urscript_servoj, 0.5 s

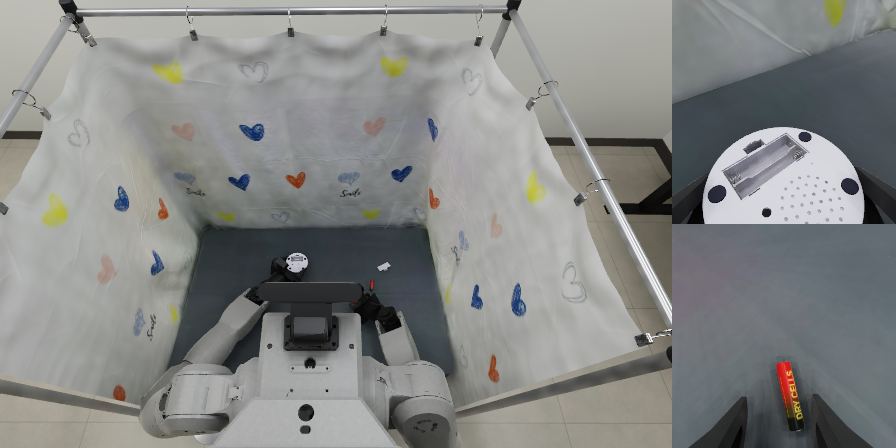R joints 26 -19 8 118 11 -37 35, 384 -134 30, 53 48 -70, 67 -74 0, 37. L joints -2 34 -32 -93 27 -2 9, 543 95 33, 75 -62 -24, -63 -78 2, 85. Camera -87 -35 1385, 52 -2 -86, -1 -100 2
servoj([0.4606, -0.3274, 0.1420, 2.0550, 0.1899, -0.6434, 0.6072]) # right
rq_move(149) # right
servoj([-0.0361, 0.5910, -0.5616, -1.6315, 0.4701, -0.0317, 0.1569]) # left
rq_move(14) # left

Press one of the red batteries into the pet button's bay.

servoj([0.4138, -0.3244, 0.1687, 1.9951, 0.2022, -0.6266, 0.6096]) # right
rq_move(147) # right
rq_move(128) # left
